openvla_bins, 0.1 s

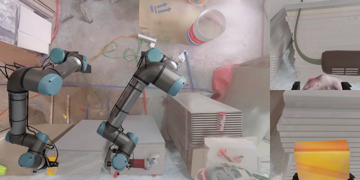R -588 534 1141, 2 50 87, 100 0 -2, 62. L -103 486 1041, -8 46 88, 100 8 5, 59. Camera 1183, 2 0 -100

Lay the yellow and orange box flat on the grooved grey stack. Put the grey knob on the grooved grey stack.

128 128 128 128 128 128 180 108 130 134 127 128 135 54
